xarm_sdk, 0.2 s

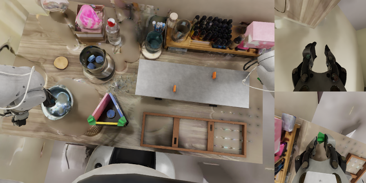R 534 -492 91, 19 -45 -87, -90 -43 2, 22. L 164 464 201, -42 49 -77, -78 -62 3, 26. Camera 223 24 913, 17 3 -99, 18 -98 0
right.set_servo_cartesian([533.9, -492.4, 91.3, 178.6, -29.1, -63.9])
right.set_gripper_position(158)
left.set_servo_cartesian([164.1, 463.7, 200.9, 177.9, 39.8, -52.7])
left.set_gripper_position(183)

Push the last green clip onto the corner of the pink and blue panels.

right.set_servo_cartesian([537.3, -492.1, 164.7, 179.9, -29.7, -63.3])
right.set_gripper_position(0)
left.set_gripper_position(190)
